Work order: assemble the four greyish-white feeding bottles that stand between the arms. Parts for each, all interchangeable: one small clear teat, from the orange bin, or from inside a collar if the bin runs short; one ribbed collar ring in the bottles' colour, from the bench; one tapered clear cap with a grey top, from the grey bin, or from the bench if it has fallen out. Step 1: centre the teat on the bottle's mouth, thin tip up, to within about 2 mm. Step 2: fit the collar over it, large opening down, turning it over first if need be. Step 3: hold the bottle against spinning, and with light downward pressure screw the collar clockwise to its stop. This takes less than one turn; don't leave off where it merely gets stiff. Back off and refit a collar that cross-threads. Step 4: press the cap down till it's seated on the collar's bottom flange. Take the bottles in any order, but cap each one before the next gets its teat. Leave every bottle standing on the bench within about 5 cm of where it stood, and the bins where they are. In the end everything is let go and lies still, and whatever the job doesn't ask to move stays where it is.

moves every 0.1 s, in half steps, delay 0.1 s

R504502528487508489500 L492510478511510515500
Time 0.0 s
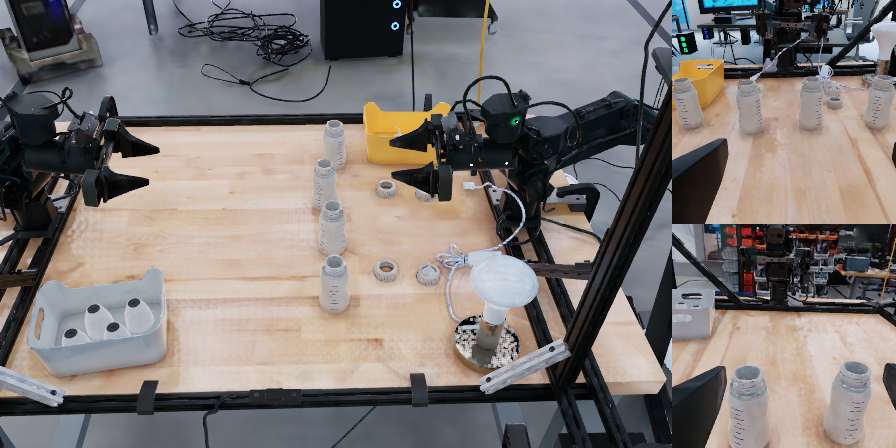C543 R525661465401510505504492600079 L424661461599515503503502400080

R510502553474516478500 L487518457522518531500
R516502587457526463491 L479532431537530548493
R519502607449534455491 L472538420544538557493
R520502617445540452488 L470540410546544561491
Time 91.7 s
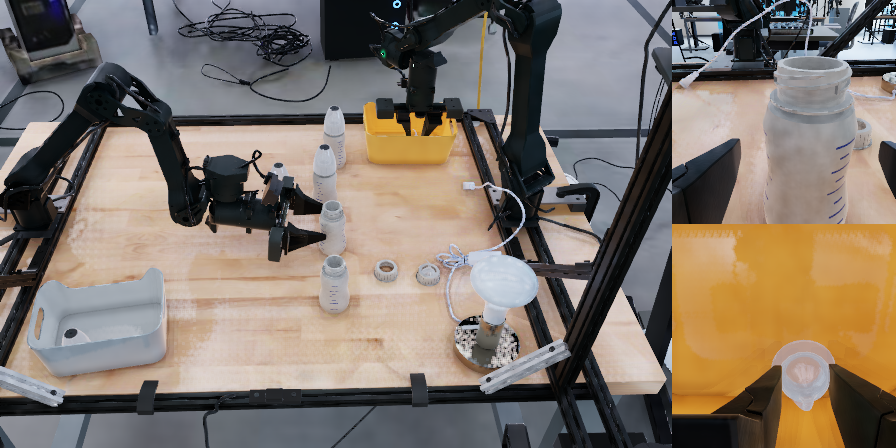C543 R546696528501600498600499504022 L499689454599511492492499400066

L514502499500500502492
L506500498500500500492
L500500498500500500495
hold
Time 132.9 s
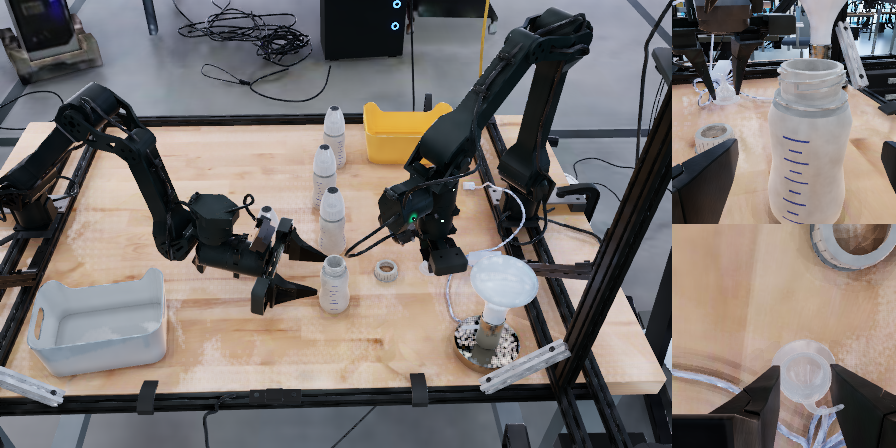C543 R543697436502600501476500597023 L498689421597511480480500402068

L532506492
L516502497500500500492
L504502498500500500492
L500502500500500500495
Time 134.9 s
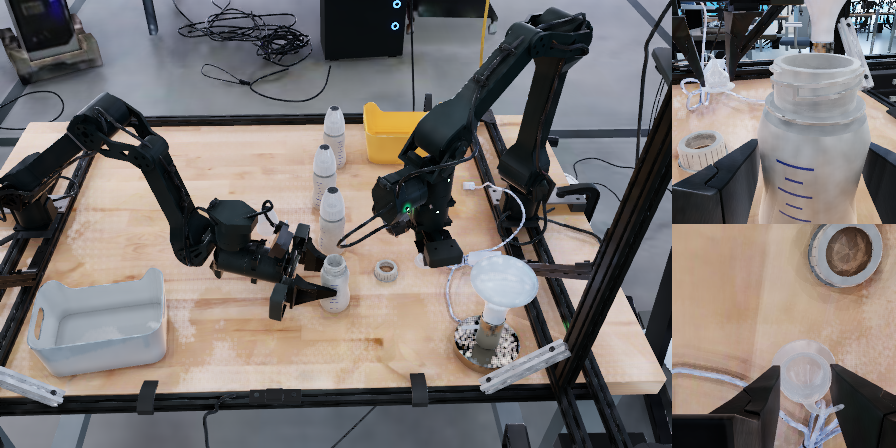C543 R540689434502600501478500597023 L503690420597511479479499402046

R432394477500510500490
R422410471500510500490
R397450463500510500490
R383482456498508500490
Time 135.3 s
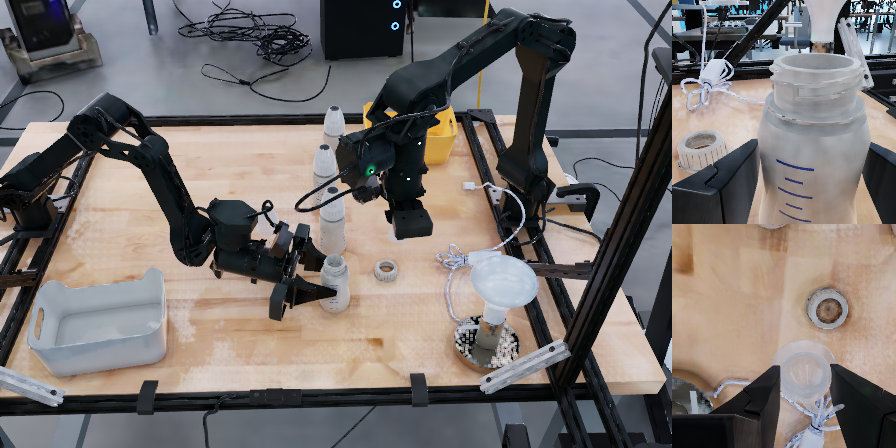C543 R522669427502600501485499599023 L503690420597511479479499402046

R385504460500508500490
R399506463500508500490
R438522476
R469536488
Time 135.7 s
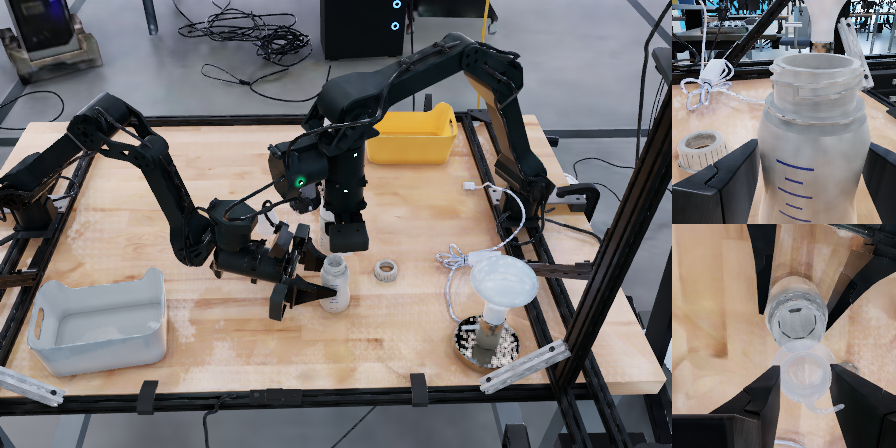C543 R503671420502600501491499600023 L503690420597511479479499402046

R492528495
R498510498
hold
hold
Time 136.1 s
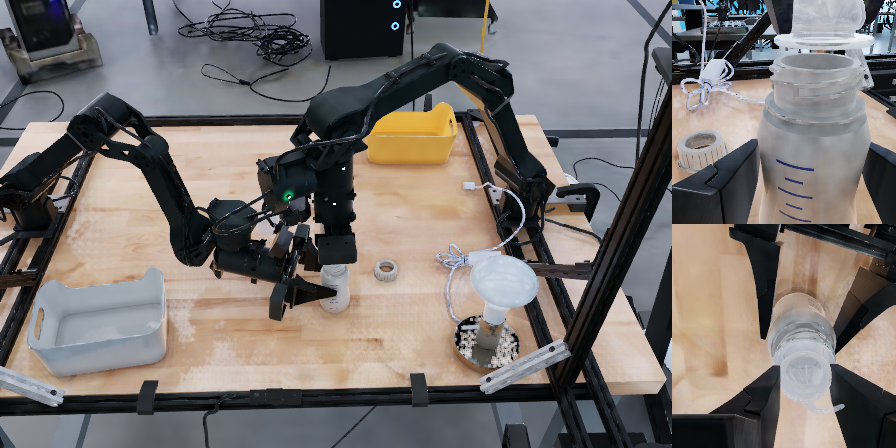C543 R502675420502600501491499600023 L503690420597511479479499402046

hold
R500508502
R502514504
R502510502
hold
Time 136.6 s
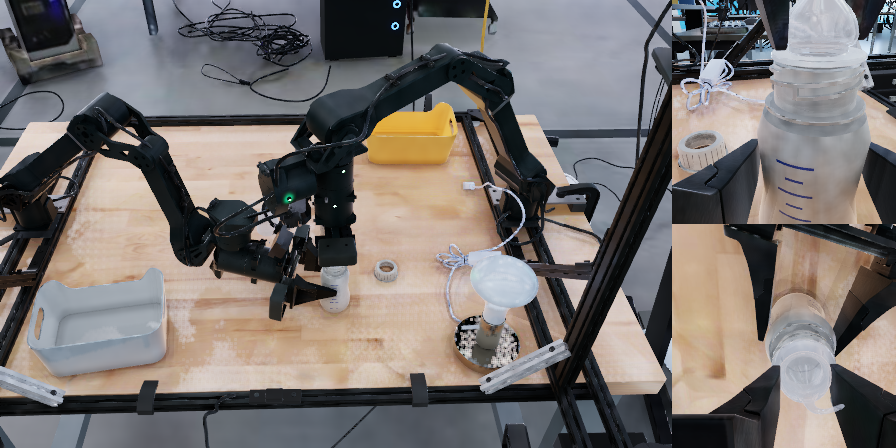C543 R502677420502600501491499600023 L503690420597511479479499402046

R500500500500500500515
R500500500500500500515
R500500500500500500511
hold
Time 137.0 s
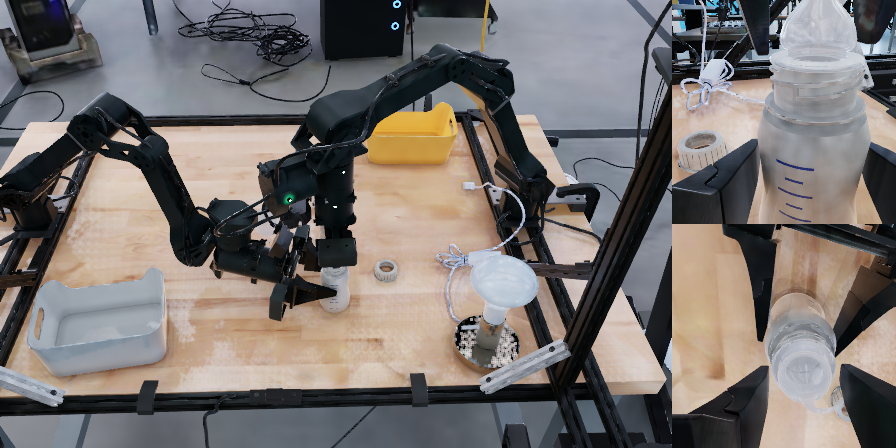C543 R502677420502600501491499600036 L503690420597511479479499402046

hold
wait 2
R500470500
R502440500
R513436509500470502500
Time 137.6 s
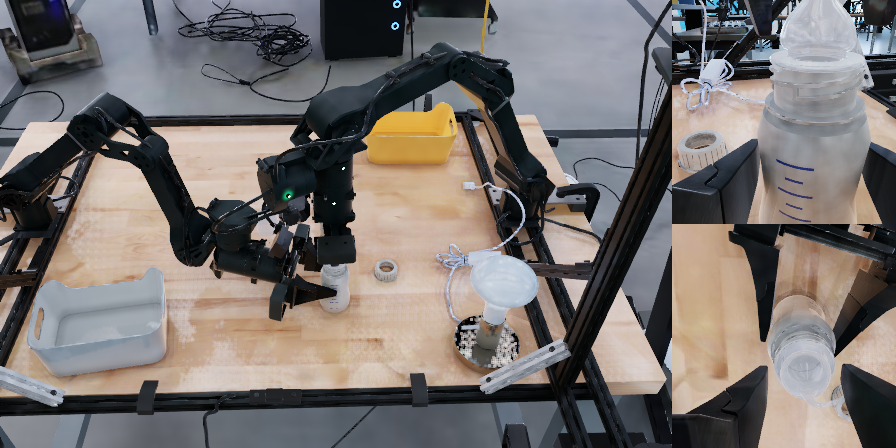C543 R501671420502600501491500600036 L503690420597511479479499402046

R523450516500438500500
R536468526502408500500
R544476531500396500500
R549488535502388500505
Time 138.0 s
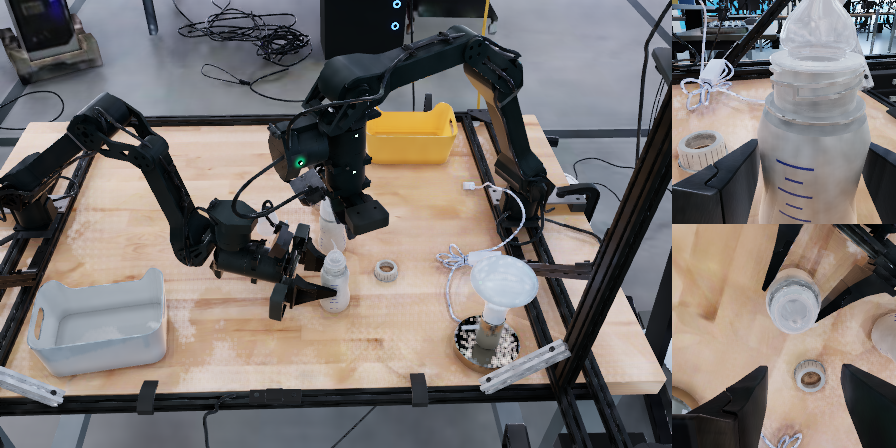C543 R507664424502600501448500585036 L503690420597511479479499402046

R549494535500388500505
R542512531502388500506
R538528527500386500500
R530540522502386500500
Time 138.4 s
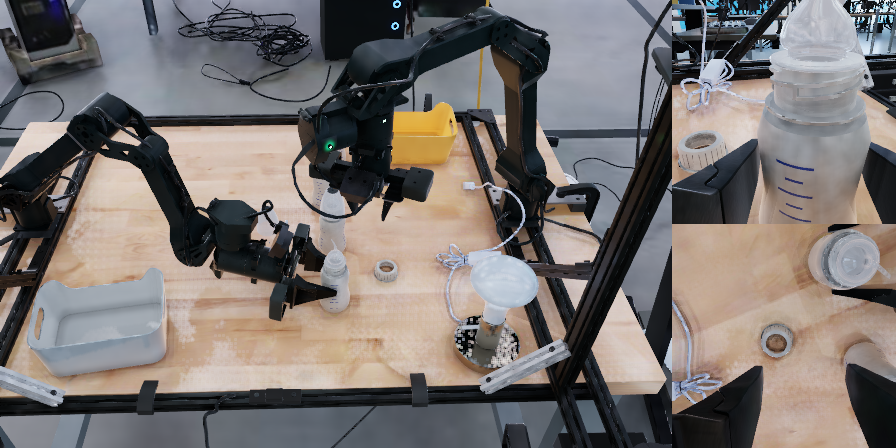C543 R516663431502600500403502523041 L503690420597511479479499402046

R523544516502386500500
R517550511500388502500
R515554511500388502500
R515558511502388500506
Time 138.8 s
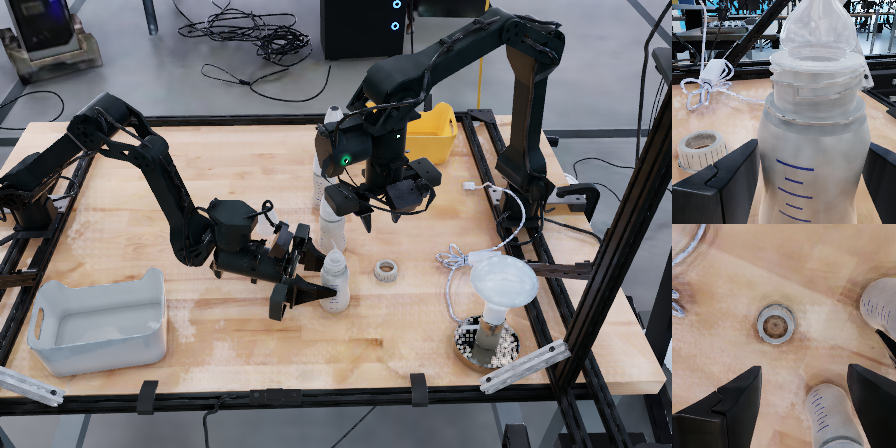C543 R520672434501600500415501447042 L503690420597511479479499402046

R515560511502388500506
R515560511500390500505
R515558511500390500500
R511546509502414500500
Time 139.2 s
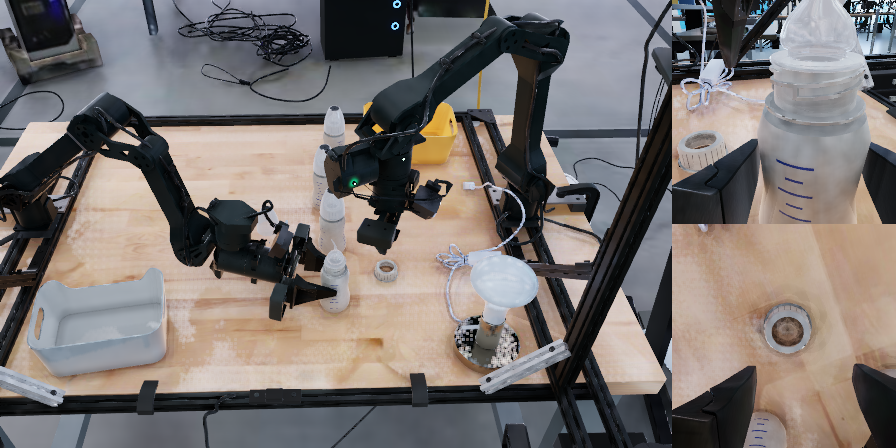C543 R523685437502600500486500401048 L503690420597511479479499402046

R510534505500438500500
R504516502500472500500
R502506502500492500500
hold
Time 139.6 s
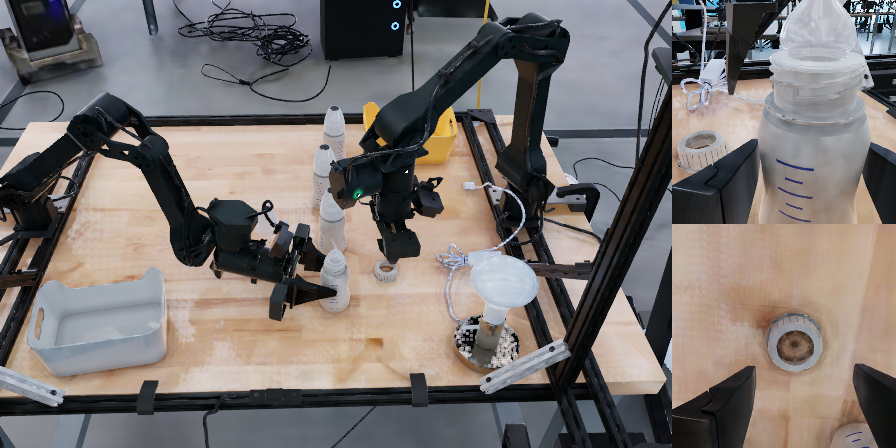C543 R524689437502600499513499401048 L503690420597511479479499402046

hold
hold
hold
R498524502
R494546502
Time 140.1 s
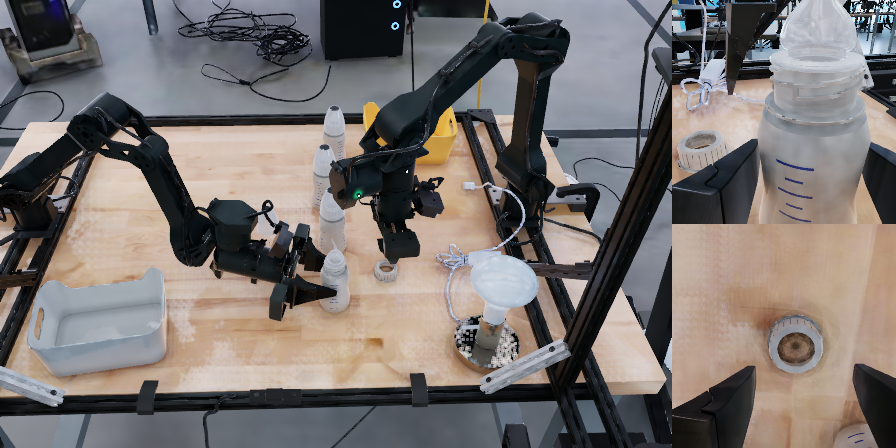C543 R525690438502600500513499401048 L503690420597511479479499402046

R496558502
R498554500
R500540500
R500528502
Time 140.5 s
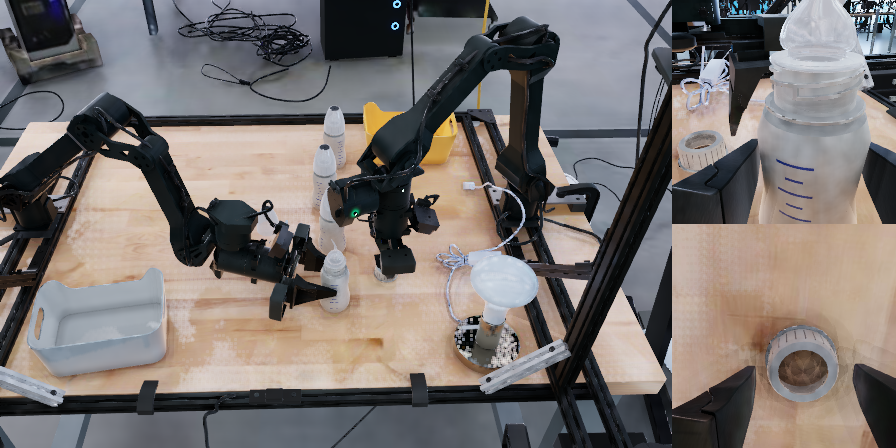C543 R524700438502600499513499401048 L503690420597511479479499402046

R500514500
R500506500
hold
hold
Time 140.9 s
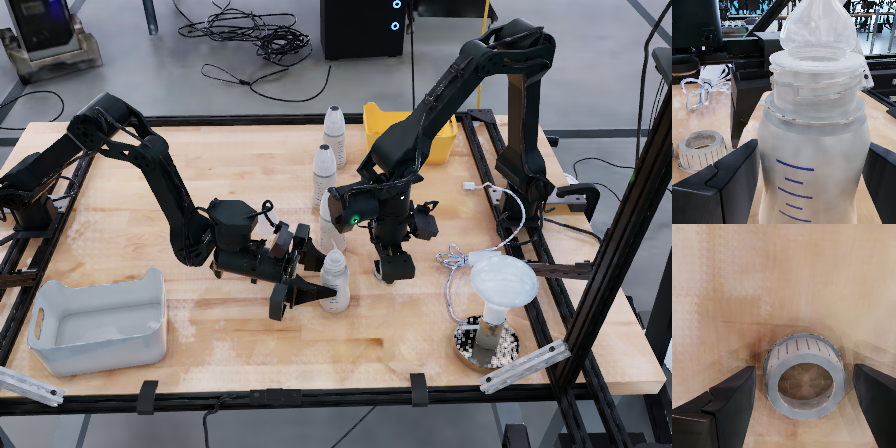C543 R524703438502600499513499401048 L503690420597511479479499402046

hold
R500500500500502500460
R500500500500502500460
R500498500500500500462
R500500500500500500463
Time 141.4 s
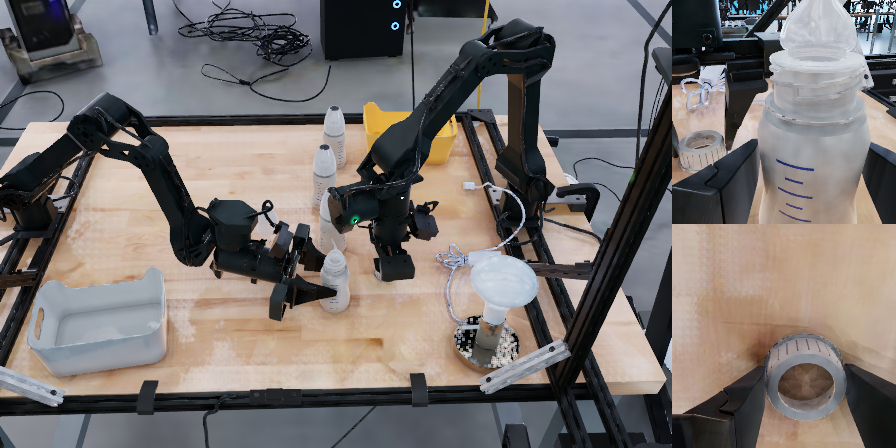C543 R524703438502600500512499401038 L503690420597511479479499402046

R500500500500500500463
R500478500
R500456500
R500466500
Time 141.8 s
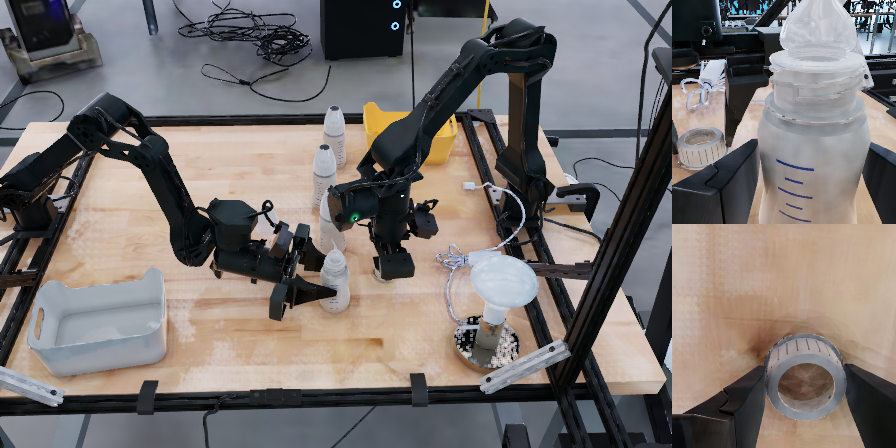C543 R524700438502600499512499401038 L503690420597511479479499402046

R500488500
hold
hold
hold
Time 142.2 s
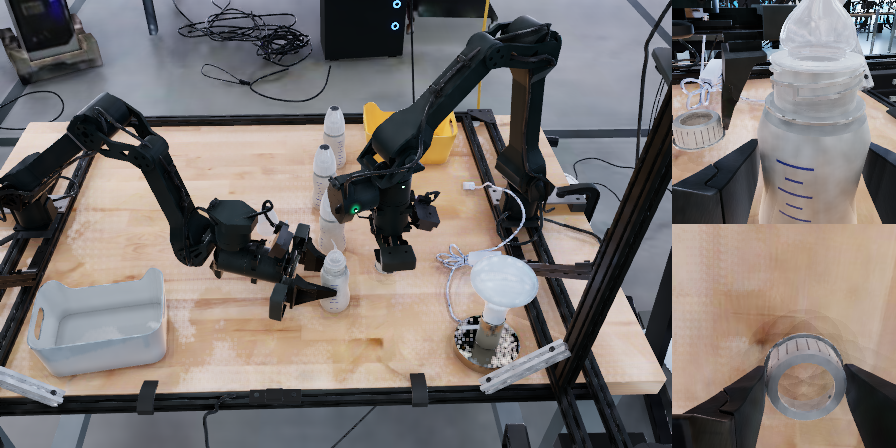C543 R524697438502600500512499401038 L503690420597511479479499402046

R494466494
R489434491500498500490
R481394487500496500490
R477374484500494500490
R470366478500492502490
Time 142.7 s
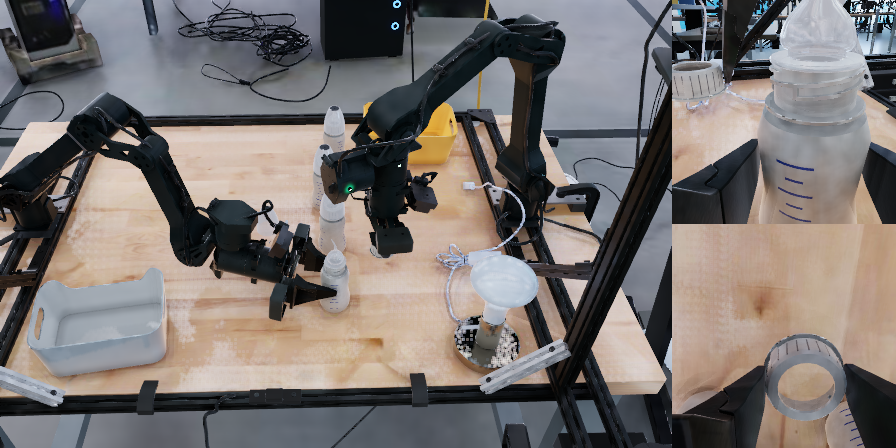C543 R521682436502600500514499401038 L503690420597511479479499402046

R470370478500492500490
R454412467500494502490
R443452458500494500490
R428500447
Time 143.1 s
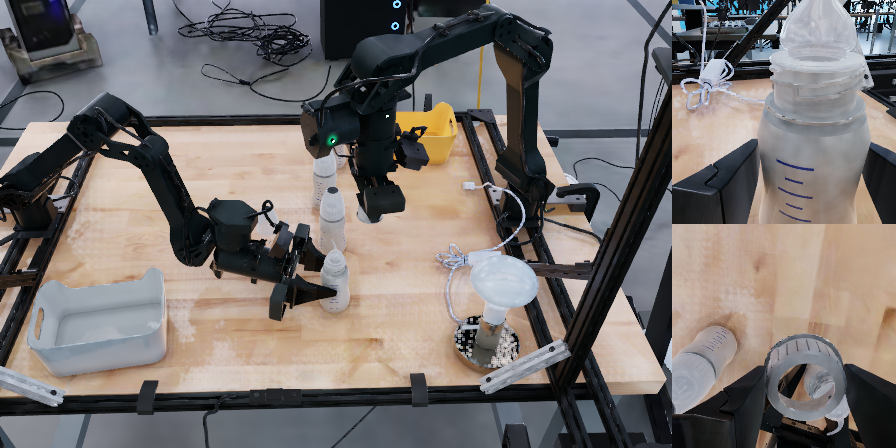C543 R511661428501600500520499402038 L503690420597511479479499402046

R422526441500494500490
R447548464
R477552482
R494552496
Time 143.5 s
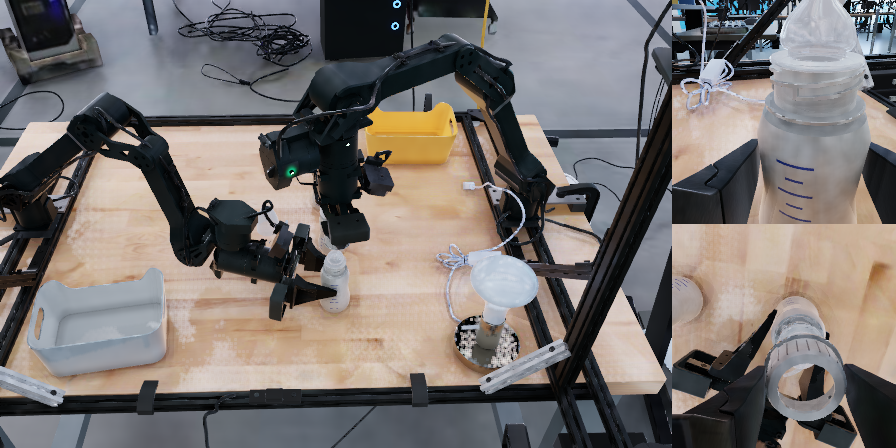C543 R501667421502600500522500403038 L503690420597511479479499402046

R498550498
R500528500
R500508500
hold
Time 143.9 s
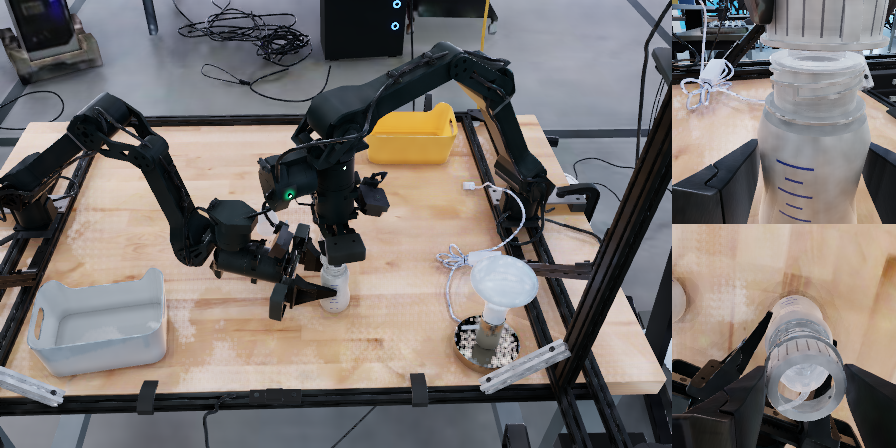C543 R501675420502600500522500403038 L503690420597511479479499402046

hold
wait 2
R498502500
R500508500
R502510498
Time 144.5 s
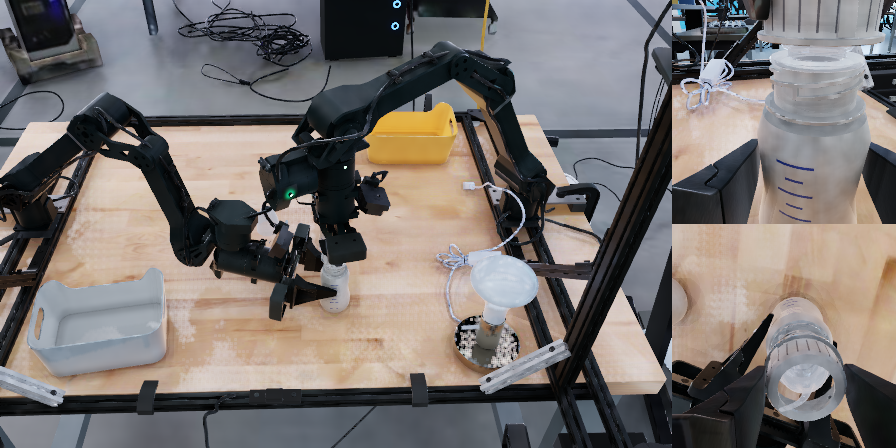C543 R501675421502600500522500403038 L503690420597511479479499402046

R502508500
R502508500
R500508500
R500512502
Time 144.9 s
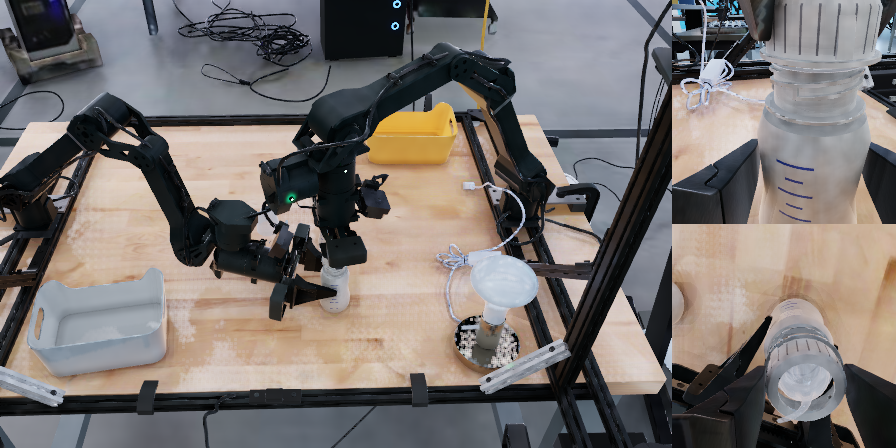C543 R501677420502600500523500403038 L503690420597511479479499402046

R500508500
R502508500
R502510500
R500512502
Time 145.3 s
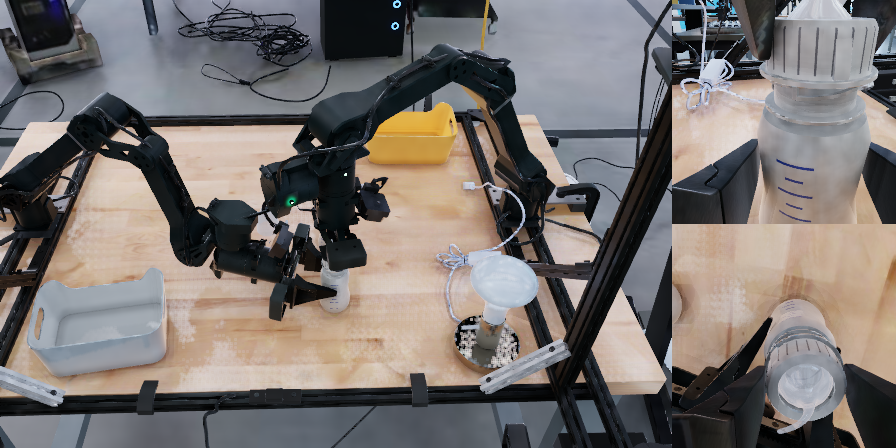C543 R501678421502600500523500403038 L503690420597511479479499402046

R500510500
R502504500
hold
hold
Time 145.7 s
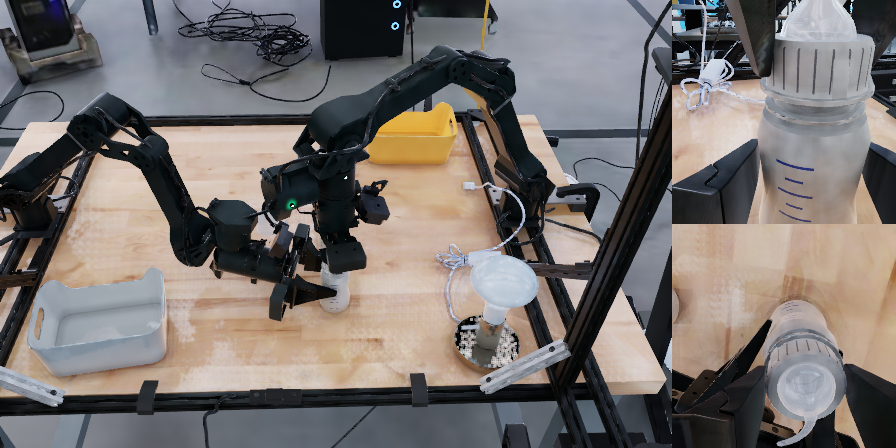C543 R501679421502600500523500403038 L503690420597511479479499402046

hold
R500502500500530500490
R500504500498558500490
R500506500498588500490
R500508500498602500490
R500508500500608500490
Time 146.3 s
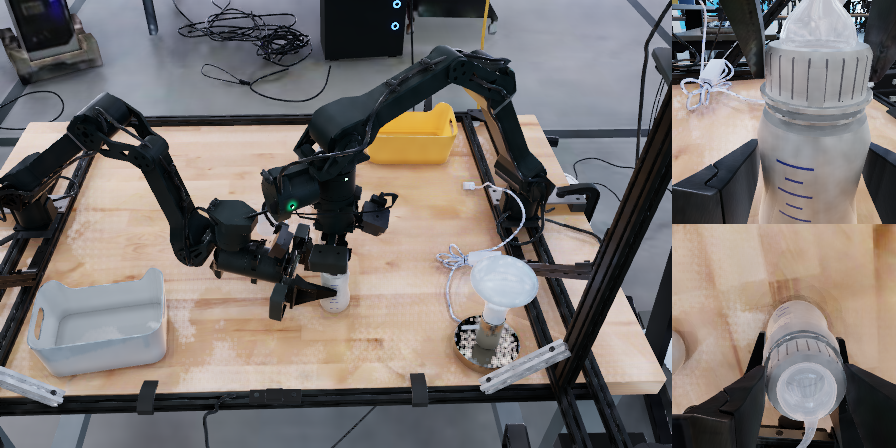C543 R501680421501600500469500405038 L503690420597511479479499402046

R500508500500608498490
R500504500498608498490
R500504502498608498490
R502504500500608498490
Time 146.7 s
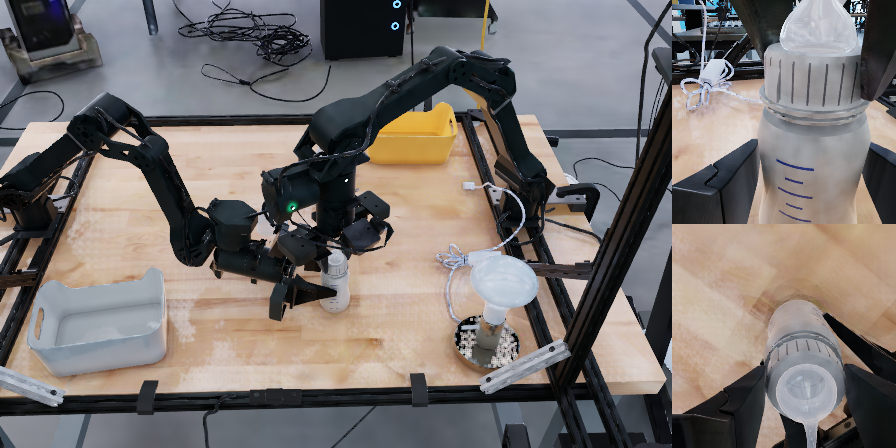C543 R501680421501600500412501452038 L503690420597511479479499402046

R500504500500610498490
R500504500500594500490
R500500500500500500490
R500500500500500500490
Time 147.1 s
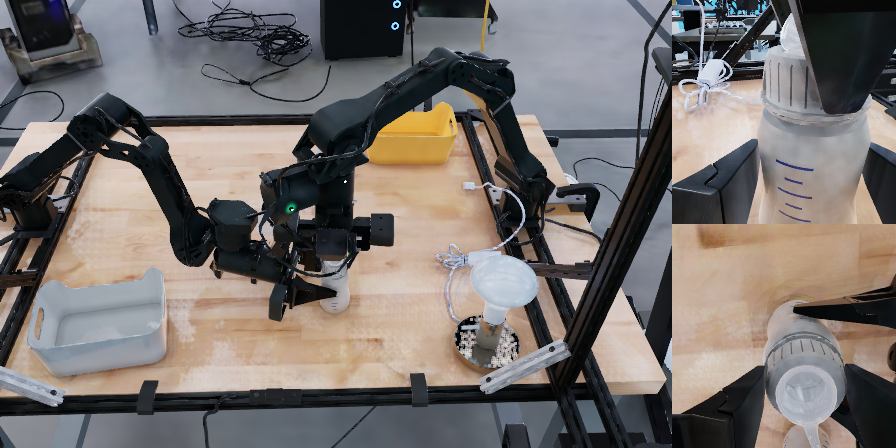C543 R501681420500600500400500503038 L503690420597511479479500402046

R500500500500508500490
R500500500500520500490
hold
hold
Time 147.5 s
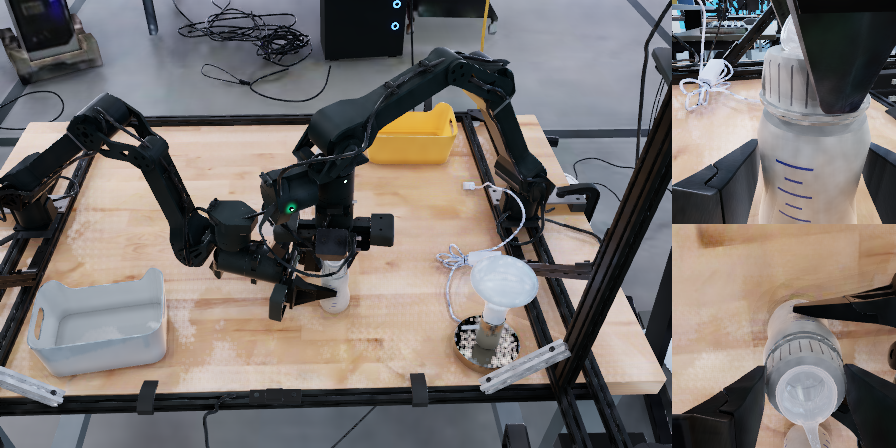C543 R501681420500600500400500504038 L503690420597511479479499402046

hold
R500500500500500500514
R500500500500500500513
R500500500500500500511
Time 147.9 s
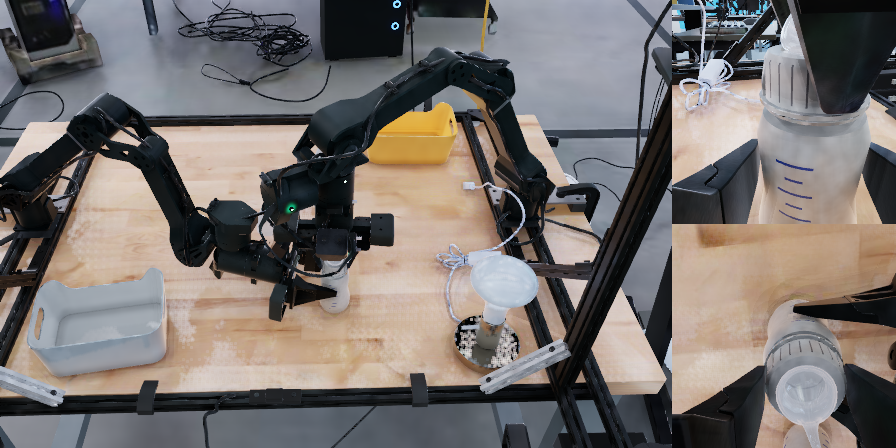C543 R501681420501600500400501504043 L503690420597511479479499402046

hold
hold
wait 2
R500470500
R500438500
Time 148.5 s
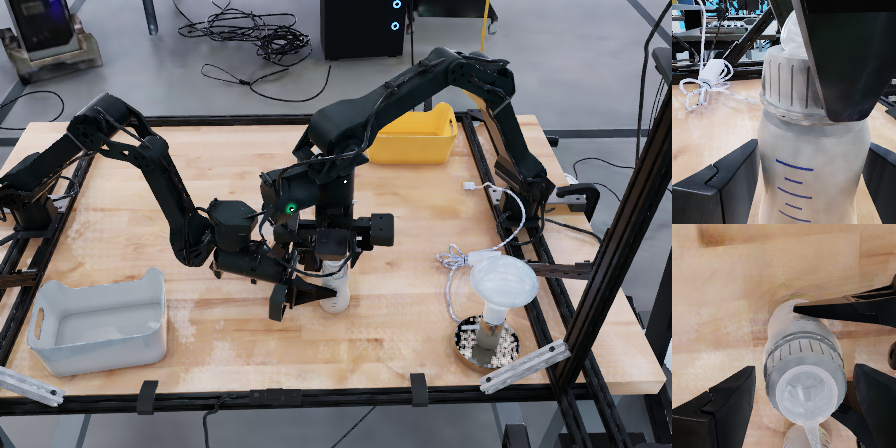C543 R501680420500600500400500504049 L503690420597511479479499402046

R500410500498518502500
R500402500496538504500
R489420513493560509500
R480442527489572513500
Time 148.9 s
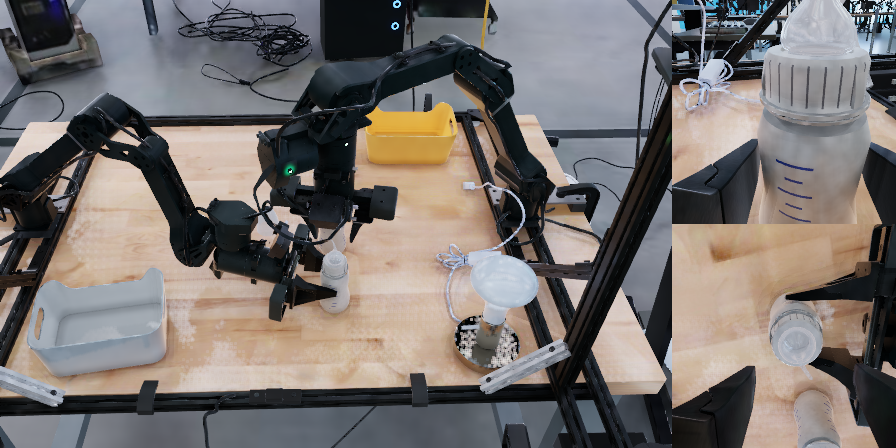C543 R501663420498600499402499521049 L503690420597511479479499402046

R466470552491592509500
R457484571490604503500
R448496586490610501500
R444500590488610501500
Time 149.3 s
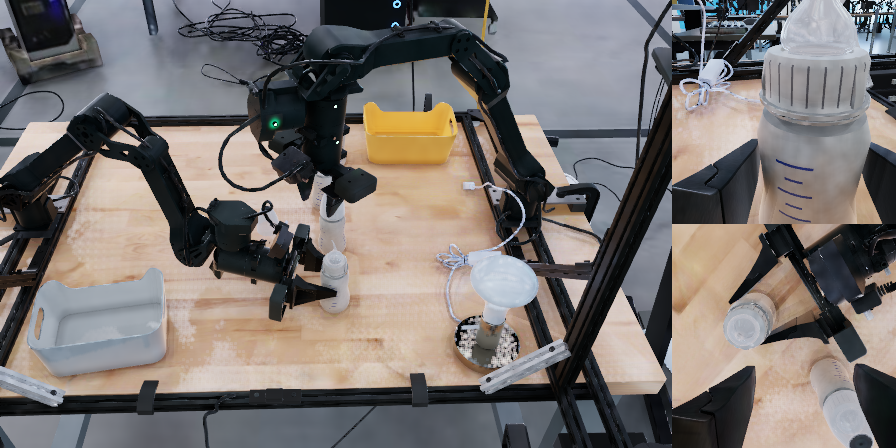C543 R493657431492600497435497576049 L503690420597511479479499402046

R444504590488608503500
R446508588488608503500
R451526580488610499500
R457542571488610495500
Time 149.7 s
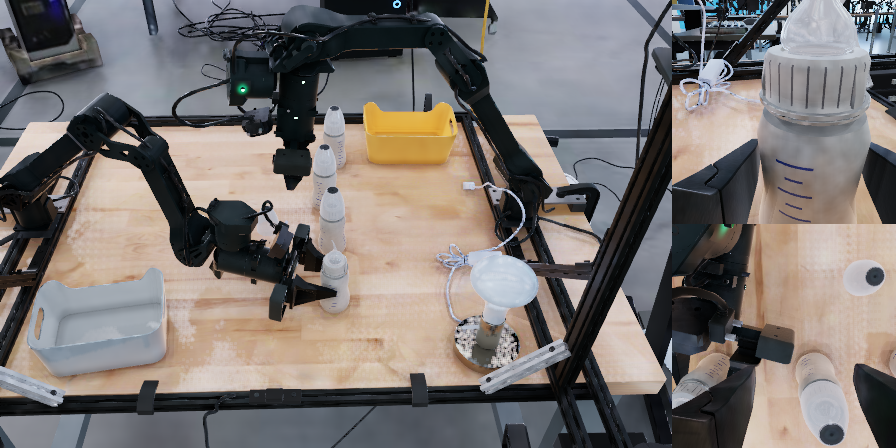C543 R482659449489599498506502600049 L503690420597511479479499402046

R462566561487610493500
R467582550489608493500
R471592546490608497500
R473592546490606501500
